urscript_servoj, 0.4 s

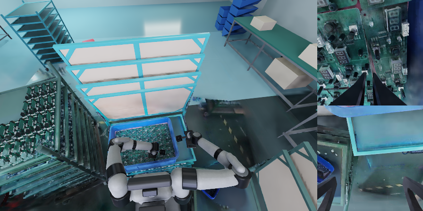R joints -74 91 -82 -130 0 29 -61, 314 -298 212, 3 -2 -100, 100 0 3, 89. L joints -65 12 -98 -100 43 72 -13, 287 16 39, 1 17 -99, -100 8 1, 10. Camera -76 -41 1218, 61 -3 -79, -8 -100 -2
servoj([-1.2849, 1.5874, -1.4337, -2.2636, 0.0040, 0.5076, -1.0704]) # right
rq_move(2) # right
servoj([-1.1353, 0.2115, -1.7162, -1.7438, 0.7424, 1.2534, -0.2216]) # left
rq_move(228) # left

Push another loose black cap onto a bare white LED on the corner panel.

servoj([-1.1471, 0.1762, -1.7489, -1.7054, 0.7660, 1.2173, -0.2022]) # left
rq_move(224) # left
